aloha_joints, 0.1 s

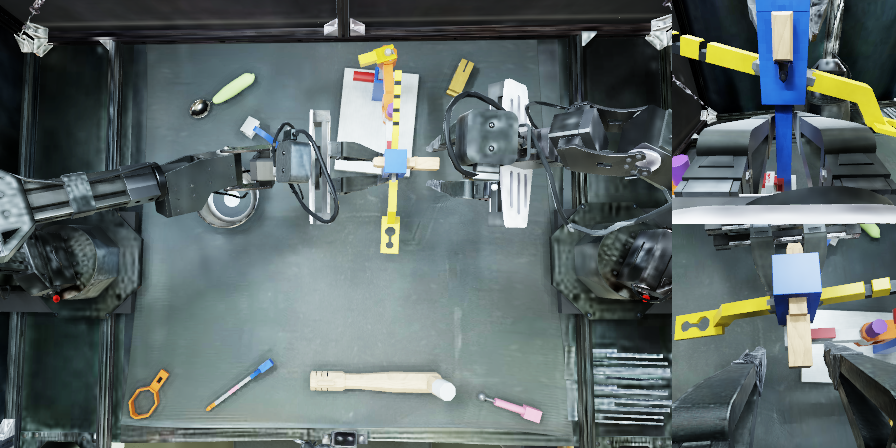R joints -27 -24 22 21 52 -34, 115 -114 304, 5 70 -71, 100 -2 5, 34. L joints 22 10 30 -148 45 160, 125 -63 238, -2 -100 2, -100 2 -9, 11. Camera 1 -7 855, 8 2 -100, 0 -100 -2
[0.387, 0.170, 0.521, -2.580, 0.792, 2.801, 0.18, -0.478, -0.425, 0.378, 0.363, 0.901, -0.589, 0.55]

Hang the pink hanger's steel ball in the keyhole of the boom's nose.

[0.387, 0.170, 0.521, -2.580, 0.792, 2.801, 0.00, -0.470, -0.492, 0.361, 0.357, 1.013, -0.522, 0.57]
